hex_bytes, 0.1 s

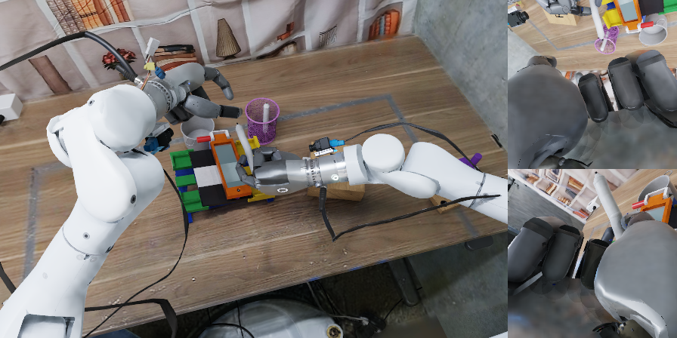R -10 690 497, -54 18 82, 83 -3 56, 12, tips -31 -158 224, -28 -177 225, -10 -145 131, 11 -149 125, 27 -153 115. L -38 502 469, 66 74 13, -38 17 91, 36, tips -30 142 236, -29 186 236, -4 146 139, 19 148 135, 33 153 123. Camera 875, 0 83 55, 100 0 0

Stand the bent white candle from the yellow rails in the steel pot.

83F7E07F180488C7C5FFF80080080080080080080080080080080080080080080089C87B8388407CC784980800800800800800800800800800800800800800800800
